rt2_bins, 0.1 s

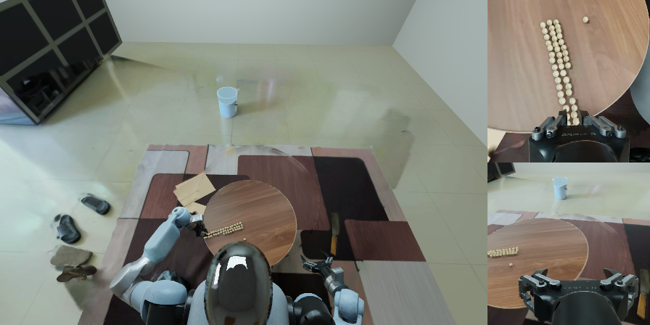R 291 -331 248, 77 22 -60, 26 -97 -3, 104. L 425 237 33, 5 -34 -94, -99 -15 0, 21. Camera -43 -9 1356, 62 3 -78, 6 -100 1

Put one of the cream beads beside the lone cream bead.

0 128 128 128 128 128 128 0 128 124 126 128 128 128 204
